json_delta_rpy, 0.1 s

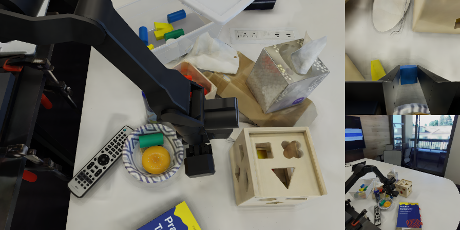R 485 -64 26, 31 0 -95, 1 -100 1, 26. Camera 395 -276 614, 3 45 -89, 100 -7 0

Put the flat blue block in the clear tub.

{"arm": {"position": {"x": 0.1, "y": 0.1, "z": 5.4}, "rotation": {"roll": 0.0, "pitch": -0.1, "yaw": 0.0}, "grip": 0.23}}
